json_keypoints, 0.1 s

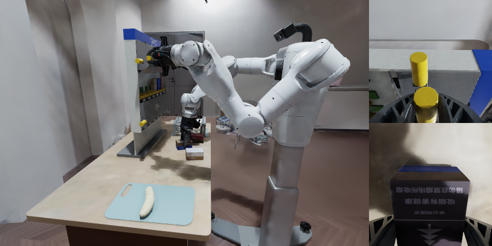R 510 -130 37, 16 7 -99, -41 91 0, 57. L 610 91 497, 87 -50 0, 0 0 100, 20. Camera 317 903 447, 17 -95 -27, -98 -17 0
{"right": {"points": [491.1, -138.0, 155.5, 525.6, -165.3, 37.3, 494.1, -94.8, 37.1]}, "left": {"points": [505.9, 150.9, 497.2, 610.0, 91.0, 516.8, 609.8, 91.0, 476.8]}}

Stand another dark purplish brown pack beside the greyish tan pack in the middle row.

{"right": {"points": [491.1, -138.2, 155.6, 523.1, -159.7, 37.5, 496.9, -101.0, 37.2]}, "left": {"points": [506.0, 150.9, 497.1, 610.0, 91.0, 515.1, 609.9, 91.0, 478.8]}}
